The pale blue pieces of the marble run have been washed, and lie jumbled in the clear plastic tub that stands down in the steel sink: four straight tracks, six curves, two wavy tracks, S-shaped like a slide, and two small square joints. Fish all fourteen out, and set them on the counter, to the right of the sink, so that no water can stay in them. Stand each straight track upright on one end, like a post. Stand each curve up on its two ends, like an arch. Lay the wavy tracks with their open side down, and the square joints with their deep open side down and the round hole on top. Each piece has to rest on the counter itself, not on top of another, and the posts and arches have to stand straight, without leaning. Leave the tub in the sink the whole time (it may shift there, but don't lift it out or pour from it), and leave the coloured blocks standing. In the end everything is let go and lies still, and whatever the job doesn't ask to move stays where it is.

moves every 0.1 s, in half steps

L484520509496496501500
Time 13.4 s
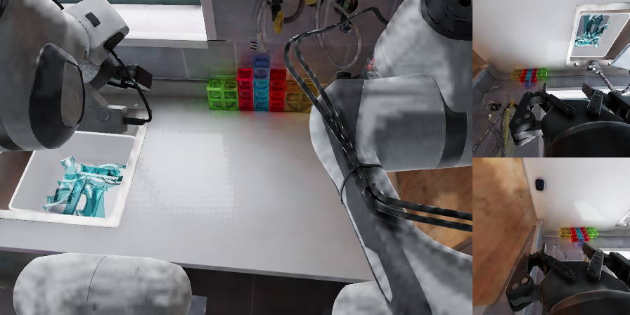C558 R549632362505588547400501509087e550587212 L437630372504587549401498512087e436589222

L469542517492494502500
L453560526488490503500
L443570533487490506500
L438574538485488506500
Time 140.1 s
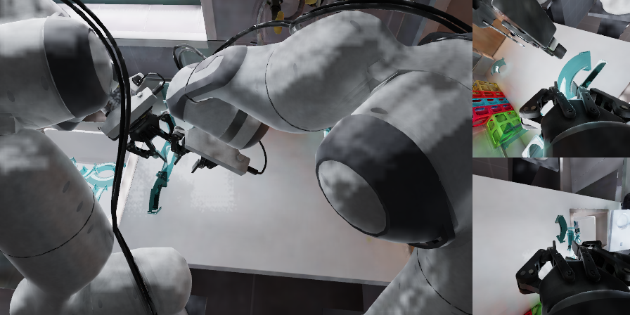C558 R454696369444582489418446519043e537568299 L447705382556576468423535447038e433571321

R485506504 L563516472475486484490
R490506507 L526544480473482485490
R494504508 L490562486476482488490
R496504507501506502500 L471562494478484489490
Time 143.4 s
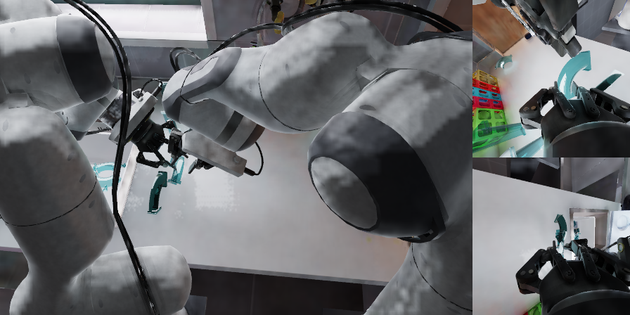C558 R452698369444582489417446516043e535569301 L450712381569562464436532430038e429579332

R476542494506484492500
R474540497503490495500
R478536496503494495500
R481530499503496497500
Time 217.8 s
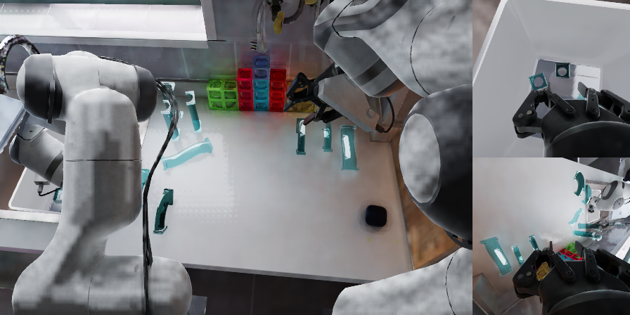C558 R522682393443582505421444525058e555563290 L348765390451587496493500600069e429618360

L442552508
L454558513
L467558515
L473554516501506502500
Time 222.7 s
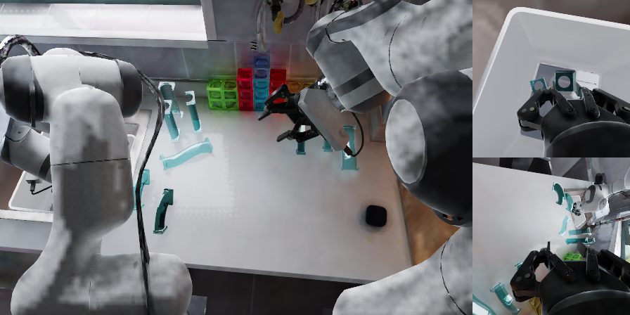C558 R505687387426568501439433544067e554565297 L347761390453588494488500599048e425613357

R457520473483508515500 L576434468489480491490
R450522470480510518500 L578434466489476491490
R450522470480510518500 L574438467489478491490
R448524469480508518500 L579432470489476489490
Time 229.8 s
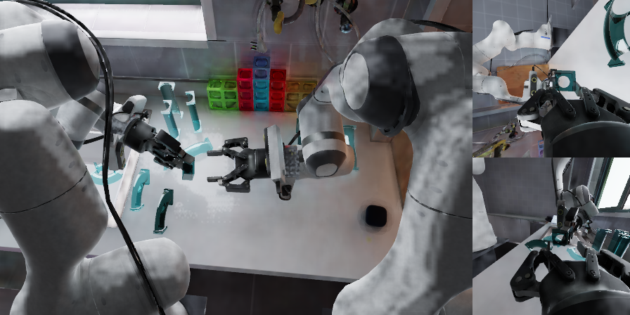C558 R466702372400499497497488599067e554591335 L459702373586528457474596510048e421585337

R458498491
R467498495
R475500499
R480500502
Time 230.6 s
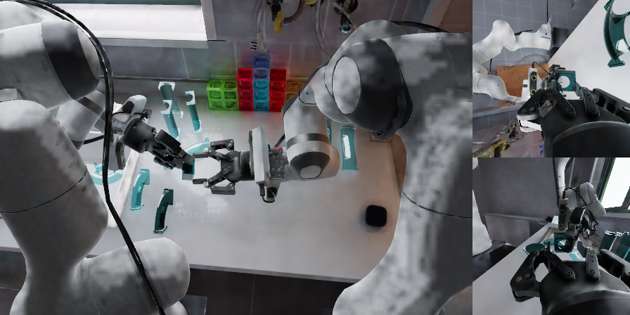C558 R458702371400499497497488599067e551591335 L459702373586528457474596510048e421585337

R482502501
R484502500
R488500501
R494500502
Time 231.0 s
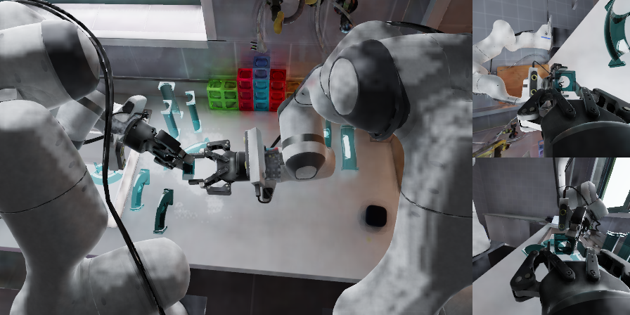C558 R455702370400499497497488599067e550592335 L459702372586528457474596510048e421585337

hold
hold
hold
hold
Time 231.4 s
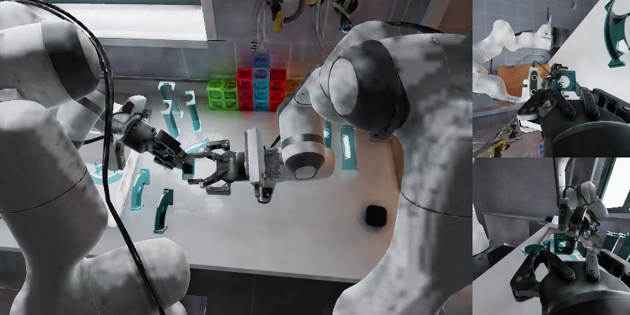C558 R455702371400499497497488599067e550592335 L458702372586528457474596510048e421585337

R501500502502502499460
R500500500502500499460
R500498500500500500460
R500498500500500500460
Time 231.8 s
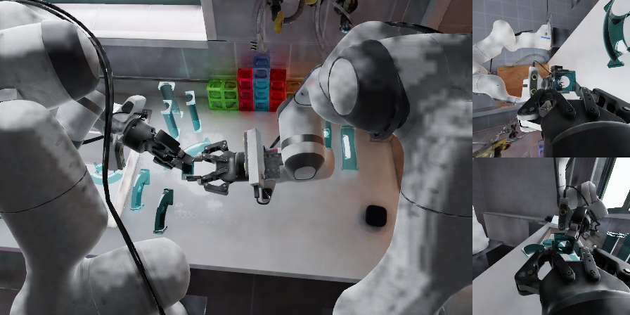C558 R455702371400500498498487599048e550592335 L458702373586528457474596510048e421585337

R501498502500500500460
R501498502500500500460
R501498502500500500460
hold
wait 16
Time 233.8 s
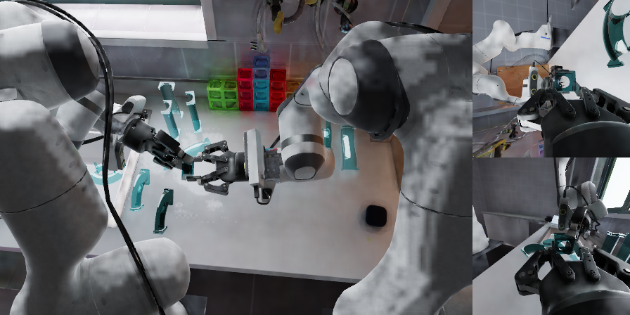C558 R455702371400500498498487599048e550592335 L458702373586528457474596510048e421585337

L502500499500500500516
L502500499500500500516
L502500499500500500516
L499502502501500502511
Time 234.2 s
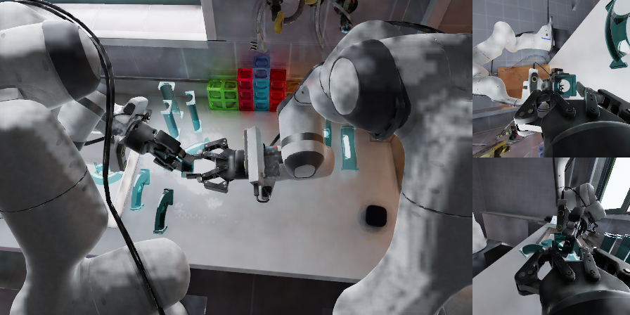C558 R455701372400499498498486599048e550592335 L459703371585527456475596510063e421586338

R502502491 L494500508
R501504487 L491498511
R501504487 L491498511
R501504487 L491498511
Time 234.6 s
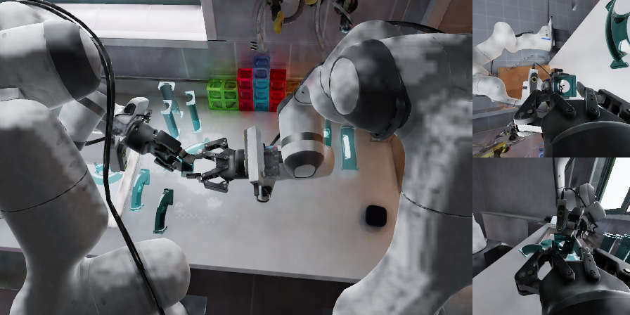C558 R455701372400499498498486599048e550592335 L459703372585527456475596510064e421586338

R501504489 L490498509
R500502494 L493498506
L494500502
hold
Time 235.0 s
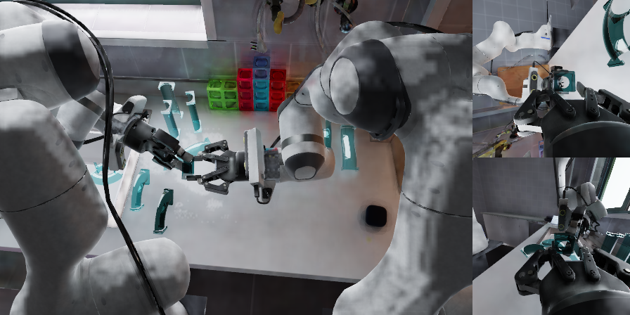C558 R455702371400499498498487599048e550592335 L458703373586528456475596511064e421586337

L476492511
L455484523
L430482526501496510500
L417478523502494516500
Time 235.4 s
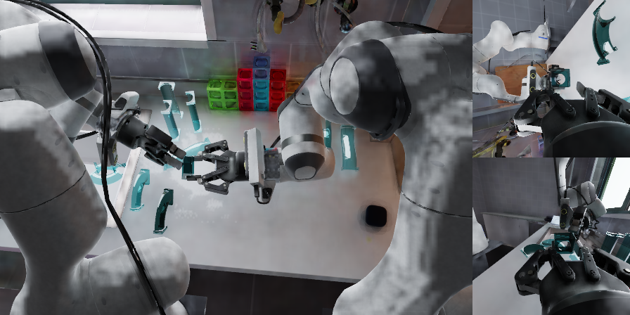C558 R455702371400499498498487599048e550591335 L452702376585532458470595513064e420585336

R520502505500496484490 L421484506506488528462
R541502511498492469490 L428490493508484537462
R568506512498490455490 L439498484512482544465
R586502511498492449490 L450500477513480546475
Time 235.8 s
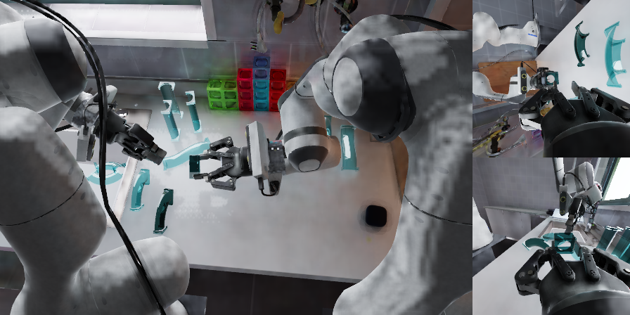C558 R460704373401513495494489599048e550587331 L438702378581549467453587515036e421579330

R594504503499494446490 L459502487515480548484
R596506496499496446490 L465504500515478548494
R597512490498496449490 L461516511514480542500
R598514487498498449490 L455528517512480536500
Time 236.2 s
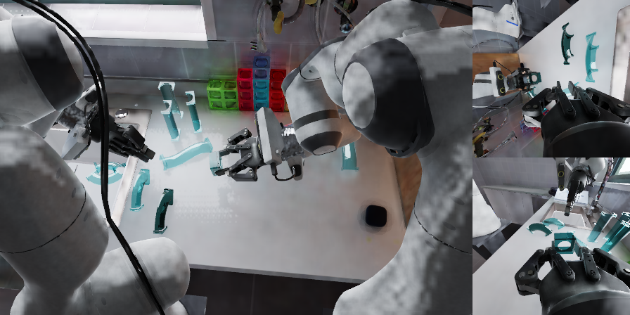C558 R474706375408539493490492599048e550578321 L430703380570569480433573516025e425572320

R598518487499498451490 L444542514510480528500
R598518487499500451490 L436554510508480523500
R598518487499500452490 L433560504507478517500
R596518488499500452490 L433562506508478512500
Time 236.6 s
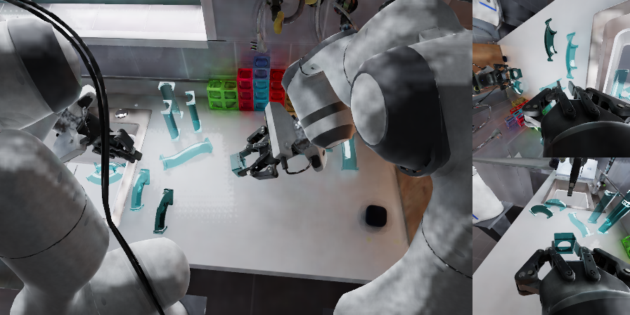C558 R489709376420560494489495599048e550572312 L419709383561578491423562512025e425571318

R596520486497500453490 L433566506509478510500
R596520486497500453490 L431570507511478509500
R596520486499500452490 L431574507510478507500
R596520488499500452490 L431574507512480507500
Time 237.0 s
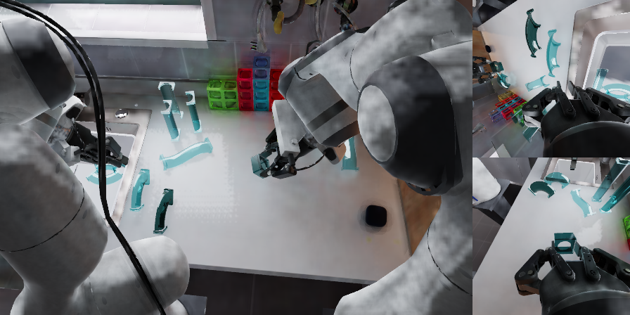C558 R503712376437578494489498599048e550569306 L408717384556583502417556506025e422573321

R596520488499502452490 L432576509510482506500
R596520486499502452490 L432578511510484506500
R598520485499502451490 L432580517507486504500
R598520485499502451490 L432582523507488504500
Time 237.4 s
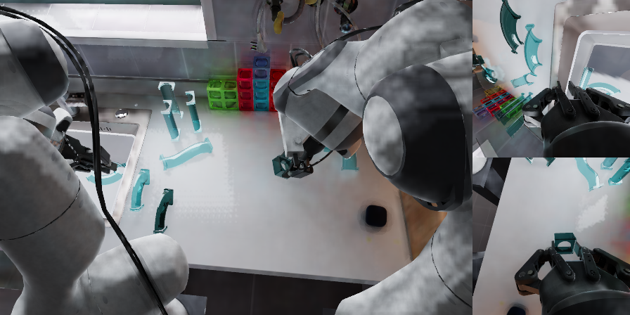C558 R518714376459591496492501600048e551567302 L397725385552585511415552501025e417577325

R596520486498504449490 L433588529505492503500
R596518486498504449490 L436592532503496503500
R589516485498506449490 L440596538
R587514486499506451490 L445600540499502502500
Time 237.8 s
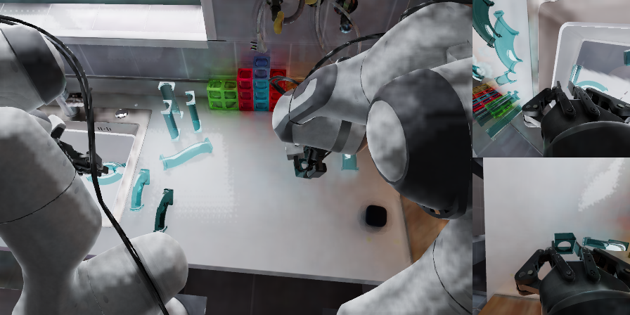C558 R532716377485599497495503600048e551566300 L388734388549586513413550499025e412584331

R575508487499508451490 L450602543496506501500
R569504487499508452490 L455602546494510500500
R551494488499512452490 L462598542494512500500
R537488485499514451490 L469592538491514498500
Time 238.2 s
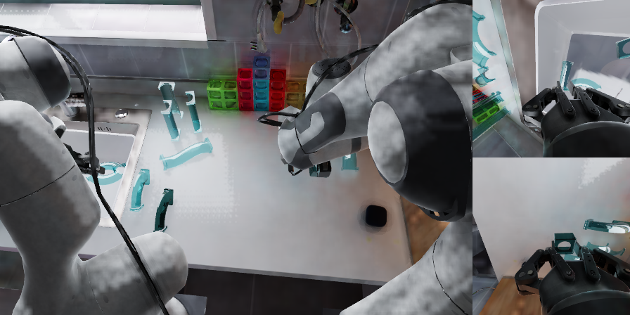C558 R540716377509600499502500600048e551566299 L380745394547588511412547501025e407594339

R529492484496514457490 L480580531488514495500
R526498489496512462490 L489570528488514493500
R526508495495508474490 L494558522488512493500
R526518497493504481490 L499552517488510493500
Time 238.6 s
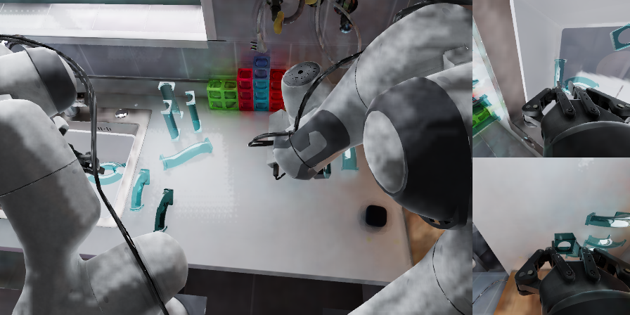C558 R540714376523597500509498600048e549566298 L377752398547588505412547505025e404603344

R526520497490500488490 L505542509490506494500
R526526497491498490490 L505538505490506494500
R522528498491496490490 L509534502490506493500
R520524498491496490490 L510530499490506493500
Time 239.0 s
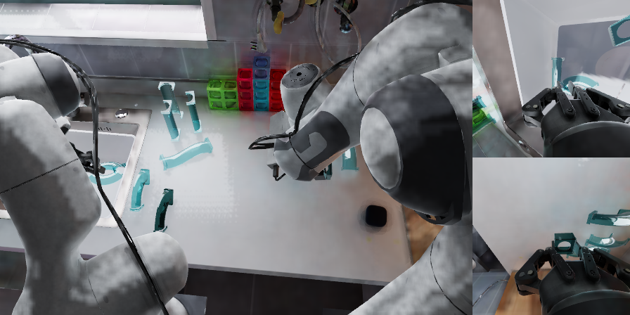C558 R541716375524597500510498599048e549566299 L376755400548588503412547506025e403607346

R518526499492496492490 L508530500490506493500
R516530500492496492490 L508532500490506494500
R516526500492496492490 L508534500488506495500
R517524501492496494490 L508536500488506495500
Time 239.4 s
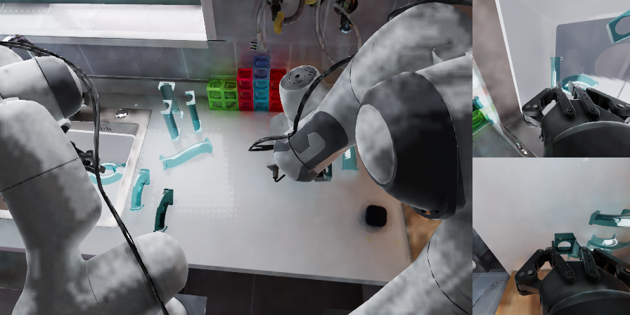C558 R542717375525597499511499599048e549567301 L375756402548588500412548508025e403610347

R517520501494496493490 L512532497490504494500
R517518501494496493490 L511528495490504494500
R515516502494496493490 L512524492492502494500
R515516502494494493490 L512522490492502494500
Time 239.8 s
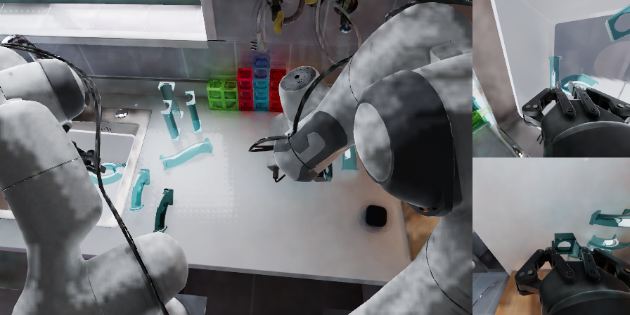C558 R542718375526597498510499599048e548567302 L375758402548588499412548508025e403612348

R513514501495496495490 L514520490492502494500
R510510499495496495490 L516520489492502494500
R506504498 L512518490493502496500
R504500499 L507514496
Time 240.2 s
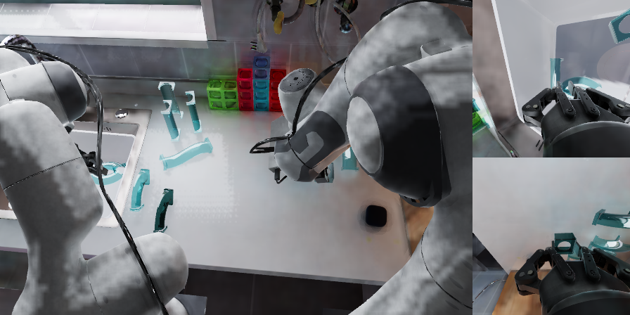C558 R543720375528596497509501600048e547568304 L376760401550587496414550507025e403614349

R502496499 L504508499
R501494498
R501496498
R501496498 L498494499
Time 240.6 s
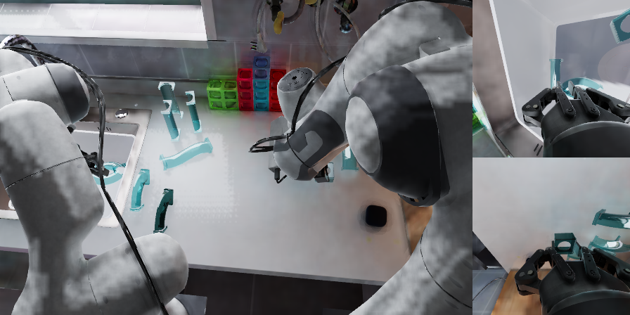C558 R544720376528596496509501600048e547568304 L376761401550587495414550507025e403615349

R501496498 L499494498
R501496498 L501496498
R501496498 L502496499
R499496498 L502496499
R499496498 L502496499
R499496498 L502496499
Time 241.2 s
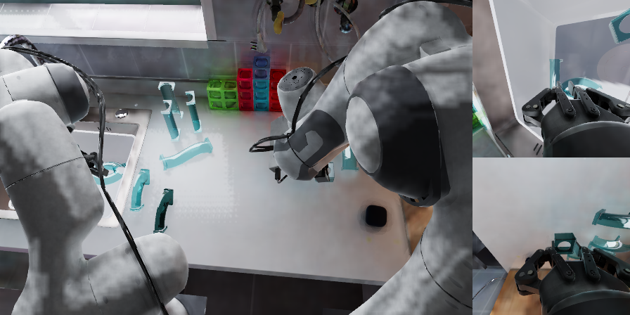C558 R544720376528596496508501600048e547568304 L376761401550587495414550507025e403615349

R499498496 L502496499
R499500496 L502496499
R499500496 L502496499
R501502496 L502496499
R501502496 L502496499
R499510496499500504490 L516516489
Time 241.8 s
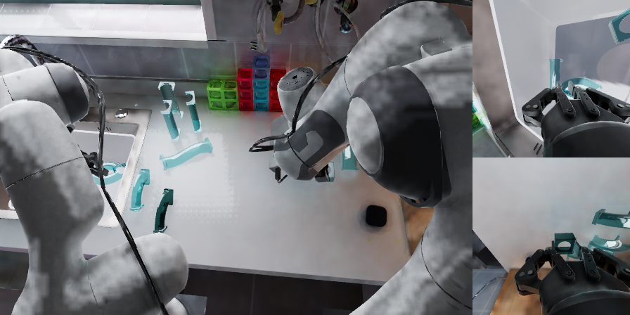C558 R544720376528596496508501600048e547568304 L376761401550587495414550507025e403615349

R499518496 L528536480
R498522499500502508490 L535548476
R496526501501502510490 L534558480
R495530505501502510490 L526560489
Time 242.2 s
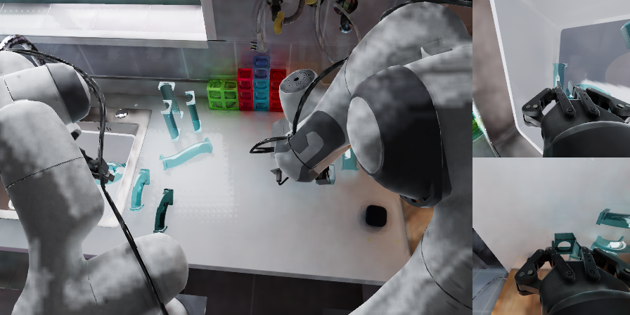C558 R544721374527596495508503600048e547568304 L381764397551585493415552506025e403616350

R496532507503502510490 L520558497507502502500
R494534510502502508490 L513554503507500504500
R493534510502502508490 L510550506507500504500
R493534510502502506490 L506546507507500504500
